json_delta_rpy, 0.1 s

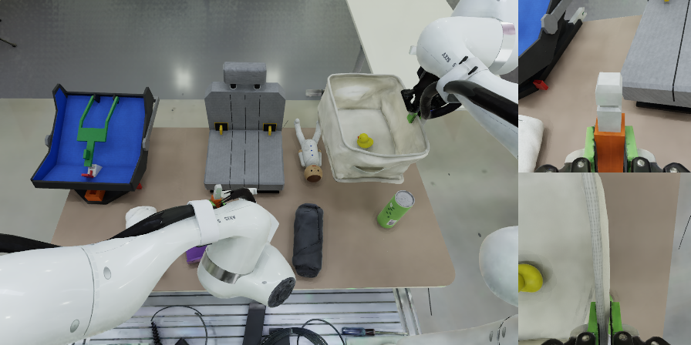R 575 -445 296, 0 1 -100, 0 -100 -1, 10. L 390 91 148, 78 44 -44, 33 -89 -31, 23. Camera 0 2 897, 55 -3 -83, -2 -100 3

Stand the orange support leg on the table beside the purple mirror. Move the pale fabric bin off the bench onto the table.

{"right": {"position": {"x": 7.0, "y": -12.0, "z": -0.8}, "grip": 0.00}, "left": {"position": {"x": -9.2, "y": -10.4, "z": -4.1}, "rotation": {"roll": -1.7, "pitch": -2.1, "yaw": -2.5}, "grip": 0.00}}
